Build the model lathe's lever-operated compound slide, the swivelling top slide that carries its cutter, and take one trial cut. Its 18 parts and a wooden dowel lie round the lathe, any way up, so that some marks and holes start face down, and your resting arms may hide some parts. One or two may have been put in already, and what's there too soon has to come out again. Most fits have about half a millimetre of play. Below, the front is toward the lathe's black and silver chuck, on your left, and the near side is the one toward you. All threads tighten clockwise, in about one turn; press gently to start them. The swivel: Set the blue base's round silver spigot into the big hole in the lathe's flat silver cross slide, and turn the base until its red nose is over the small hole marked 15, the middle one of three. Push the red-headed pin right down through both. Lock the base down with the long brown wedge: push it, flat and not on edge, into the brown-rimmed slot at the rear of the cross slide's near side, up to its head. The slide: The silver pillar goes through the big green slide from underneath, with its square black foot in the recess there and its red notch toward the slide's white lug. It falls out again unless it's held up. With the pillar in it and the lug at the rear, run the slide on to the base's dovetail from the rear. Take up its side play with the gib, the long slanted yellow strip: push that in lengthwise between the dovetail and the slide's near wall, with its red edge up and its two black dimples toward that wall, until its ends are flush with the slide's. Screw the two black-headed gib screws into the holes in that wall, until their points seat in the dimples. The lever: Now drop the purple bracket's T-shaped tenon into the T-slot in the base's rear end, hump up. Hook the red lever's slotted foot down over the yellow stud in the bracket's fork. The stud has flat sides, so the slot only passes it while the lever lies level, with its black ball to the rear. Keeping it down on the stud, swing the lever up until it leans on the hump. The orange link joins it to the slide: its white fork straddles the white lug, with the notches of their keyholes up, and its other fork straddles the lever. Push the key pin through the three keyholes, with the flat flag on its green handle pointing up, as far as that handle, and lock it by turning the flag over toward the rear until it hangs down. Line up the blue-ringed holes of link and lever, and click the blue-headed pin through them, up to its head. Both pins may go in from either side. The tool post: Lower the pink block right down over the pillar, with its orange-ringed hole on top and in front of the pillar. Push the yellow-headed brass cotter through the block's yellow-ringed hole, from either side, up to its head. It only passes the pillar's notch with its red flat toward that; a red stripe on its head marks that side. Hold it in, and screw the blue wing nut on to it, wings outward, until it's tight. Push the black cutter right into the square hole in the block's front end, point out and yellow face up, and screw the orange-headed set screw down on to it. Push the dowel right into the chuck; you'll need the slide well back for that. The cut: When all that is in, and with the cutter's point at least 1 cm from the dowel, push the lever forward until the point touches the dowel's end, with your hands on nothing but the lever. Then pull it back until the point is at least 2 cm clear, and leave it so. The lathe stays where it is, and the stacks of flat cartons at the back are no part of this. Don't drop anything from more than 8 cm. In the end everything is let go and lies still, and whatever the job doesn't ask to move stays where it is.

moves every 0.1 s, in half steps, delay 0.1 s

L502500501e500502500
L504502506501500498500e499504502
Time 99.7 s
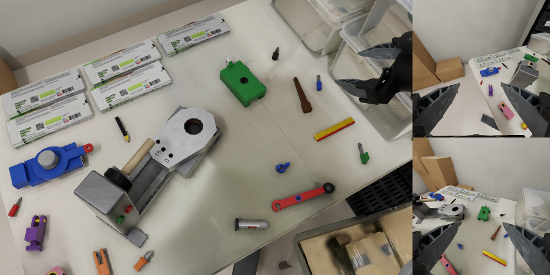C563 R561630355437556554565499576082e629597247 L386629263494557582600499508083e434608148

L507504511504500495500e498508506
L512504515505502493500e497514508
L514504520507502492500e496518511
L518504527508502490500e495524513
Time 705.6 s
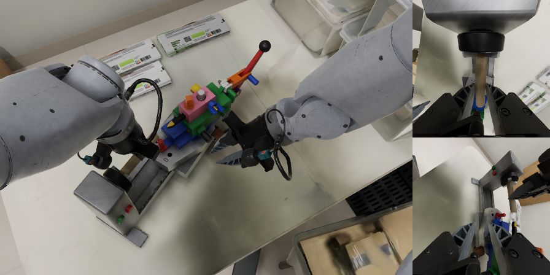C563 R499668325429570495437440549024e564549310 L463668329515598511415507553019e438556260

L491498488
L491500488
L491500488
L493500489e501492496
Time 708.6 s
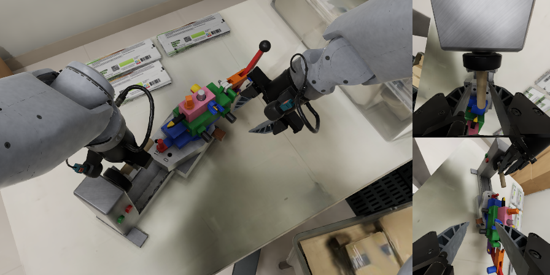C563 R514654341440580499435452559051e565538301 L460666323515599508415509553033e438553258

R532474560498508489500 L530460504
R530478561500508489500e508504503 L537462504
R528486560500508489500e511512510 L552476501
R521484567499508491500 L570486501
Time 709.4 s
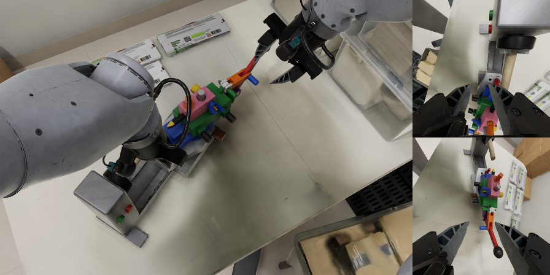C563 R525646366454589502435465568051e562541304 L478659321515598509415509551033e446547258

R516496565496508492500 L545498503
R516498565497508490500 L520496505
R514502558499508491500 L508494507
R508502537500504494500 L508494507
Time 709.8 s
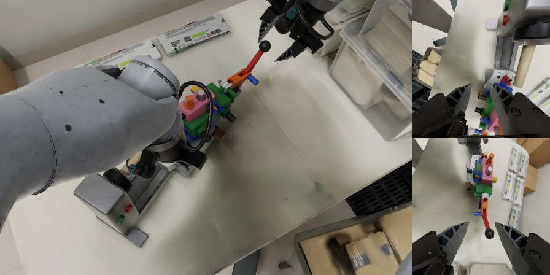C563 R528645378460592503437470572051e562548310 L484660321515598508415509552033e450546259

R507506530499504496500 L508494507
R505508529498504495500 L508496507
R505510527 L504496506
R504508520499502497500e506526513 L503498503e513492498
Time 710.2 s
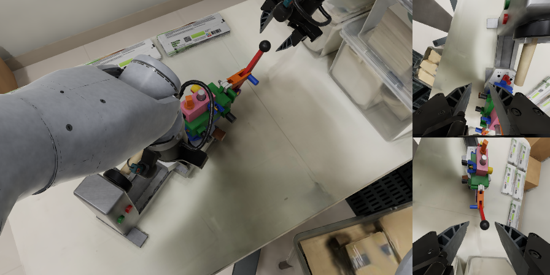C563 R529646385464593503438473573051e561553313 L485660321516598509415509552033e450546259

R503506516 L503498503e513492498
R502504513500502500500
R504506512499502497500
R503504510
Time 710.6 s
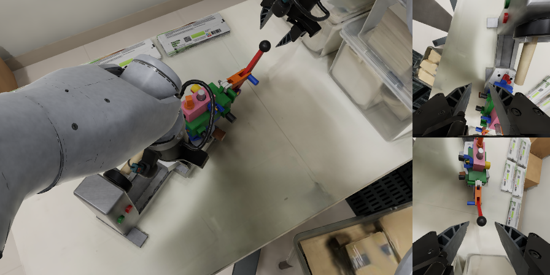C563 R530647388465594503438474574051e561557315 L485659321516598509415509553033e451545259

R501504509
R501504509501502498500
R502504507
hold
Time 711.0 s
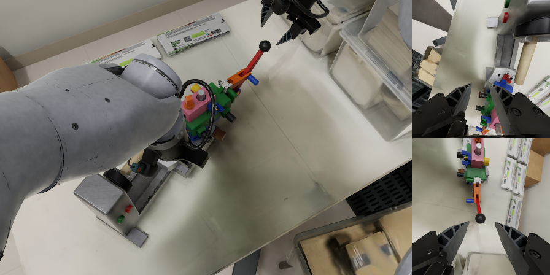C563 R530647390467594504438475575051e560559316 L485659321516598509415509553033e451545259

hold
hold
hold
R496516499
R494530500499502502500
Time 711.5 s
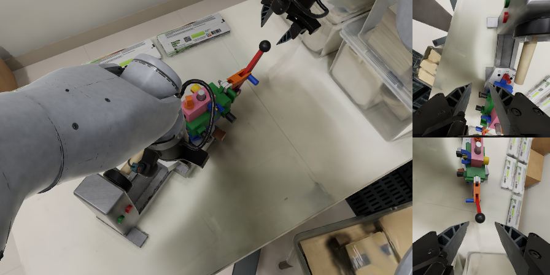C563 R530648391467594504439475575051e560560317 L485659321516598509415509553033e451545259

R494532498
R499528497
R498522499
R499518497
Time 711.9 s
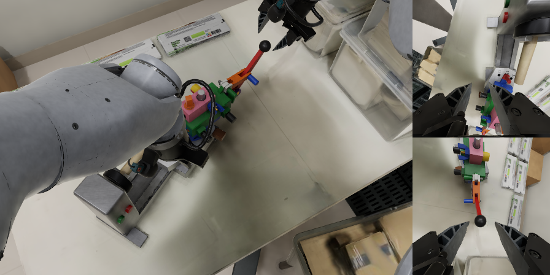C563 R529653391466594504440475576051e559562318 L485659321516598509415509553033e451545259

R498514499
R498508499
R498510499
R497510501
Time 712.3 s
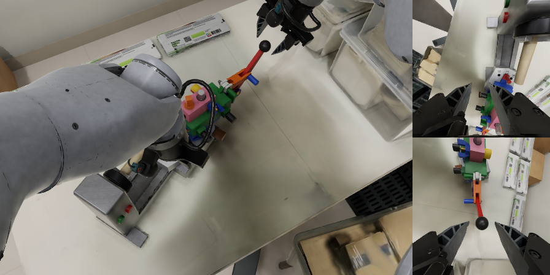C563 R529655390466594504440475576051e559563318 L485659321516598509415509553033e451545259

R497512501
R497508501
R498504499500500500460
R500502500500500500460
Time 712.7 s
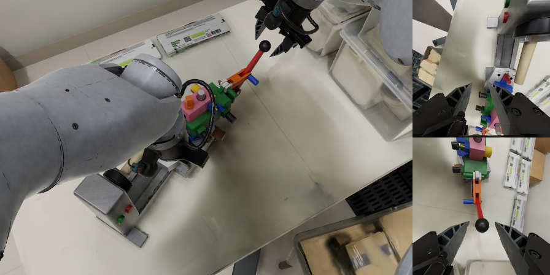C563 R528657390466594503439475576045e558564318 L485659321516598509415509553033e451545259

R499502502500500500462
R500502500500500500473
R500500500500502500473
R500500500500502500473
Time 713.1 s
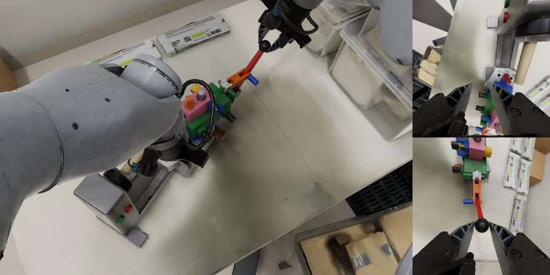C563 R528657391466594503439475576028e558565318 L485659321516598509415509553033e451545259

hold
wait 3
R493494495503500497490
R487486489506500494490
R478480484507498492490
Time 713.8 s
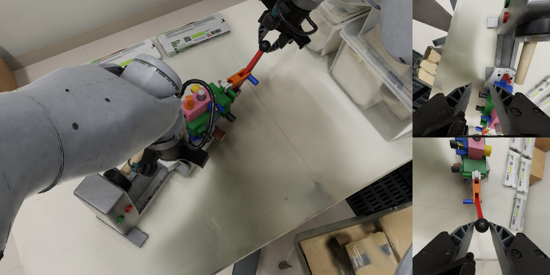C563 R528657390468594506440475576028e558562318 L485659321516598509415509553033e451545259

R473478480507498492490
R480486485504498495490
R485492488
R486498491
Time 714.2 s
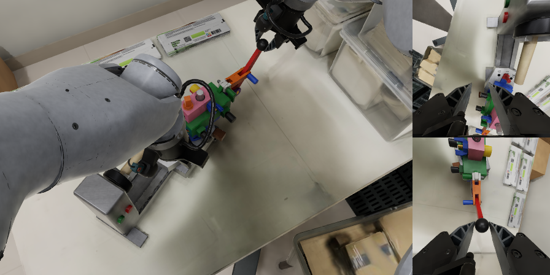C563 R526654389473596511439475575028e555556315 L485659321516598509415509553033e451545259

R486498491
R486498491
R486498491
R486498491
R486498491
R486498491
R486498491
R486498491
R486498491
R486498491
R494506498494496506490
R501512504492496510490
R506514508492498510490
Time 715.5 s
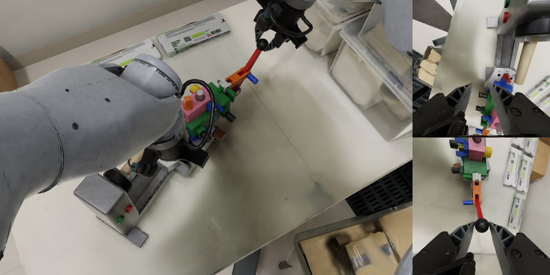C563 R526654389471595508439475575028e555558316 L485659321516598509415509553033e451545259

R509514510493500508490
R509514510494500506490
R510512508
R509510505497500503490
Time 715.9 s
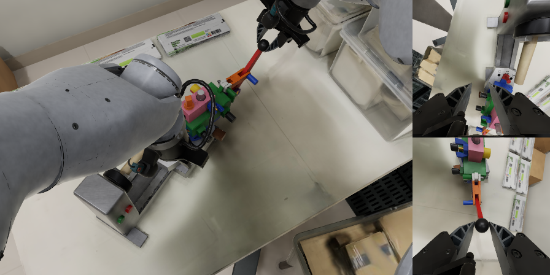C563 R527657390466594504440475576028e558564318 L485659321516598509415509553033e451545259

R507508505
R511510506497500501490
R511512504497500503490
R511512504
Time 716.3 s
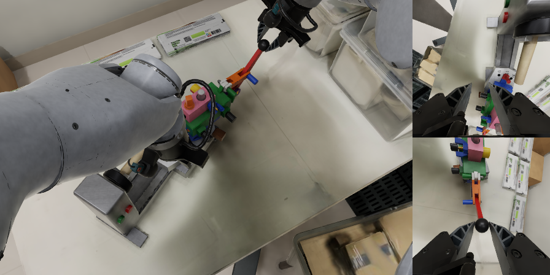C563 R528657391464593502440475576028e559567319 L485659321516598509415509553033e451545259

R511510504
R510508501
R511506500
R511506500
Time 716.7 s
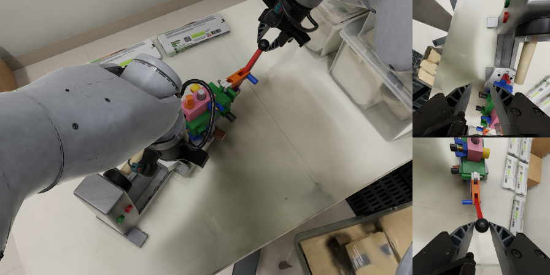C563 R528658392462593501440474576028e559569320 L485659321516598509415509553034e451546259

R510506501
R510506501
R511506500
R511506500
R510506501
R510506501
R511506500
R511506500
R510506501
R510506501 Le473514499
R511506500 Le448528499
R511506500 Le433540498
R511506500 Le434544496
R511506500 Le438550495
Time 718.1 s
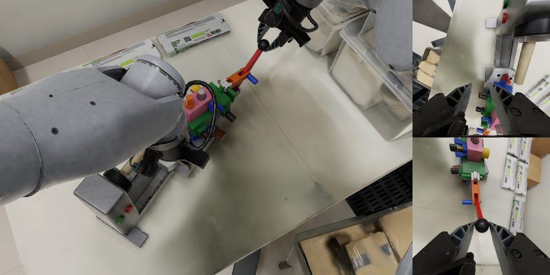C563 R528658392462593501440474576028e559569320 L485660321514599509416507553034e443551259

R511506500 Le441554494
R511506500 Le460538494
R511506500
R511506500 L495498502
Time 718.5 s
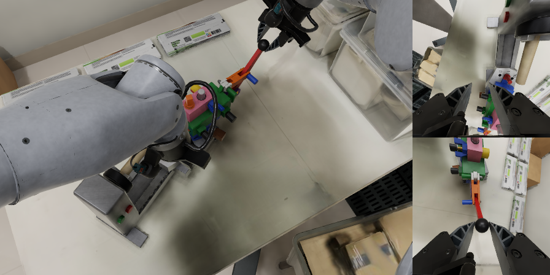C563 R528658392462593502440474576028e559569320 L486660321516598509416508553034e434559259

R511506500 L493498502
R511506500 L493498502
R511506500 L493496502
R511506500 L493496502
R511506500 L493498502
R511506500 L495498502
R511506500 L495498502
R511506500 L495498502
R511506500 L495498502
R511506500 L495498502
R511506500 L495498502
R511506500 L496498501
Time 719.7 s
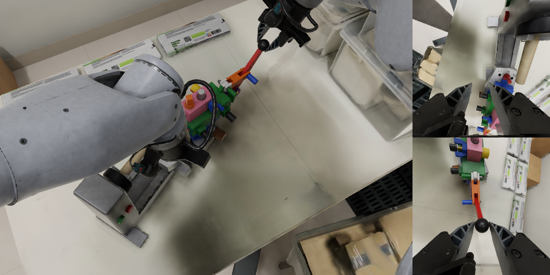C563 R528658392462593502440474576028e559569320 L486659321516598509416509553034e434560259

R511506500
R511506500
R511506500
R511506500
R508500496501500496490 L509504510506486494500
R503496492503500492490 L519508517511472487500
R500492489503500491490 L519512517511468487500
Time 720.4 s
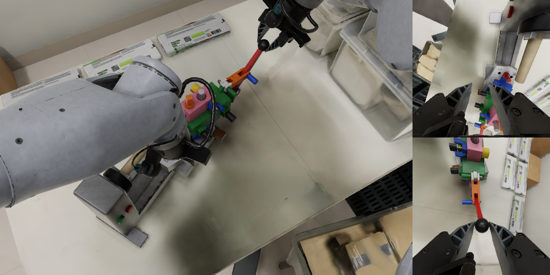C563 R528658392463593503441474576028e559568319 L487659323518597514412510547034e433560259

R496490488505500493490 L517514517511470487500e504498501
R499492491 L520514515511470487500e503502503
R500496494 L519514517510470489500
L526514516509470486500
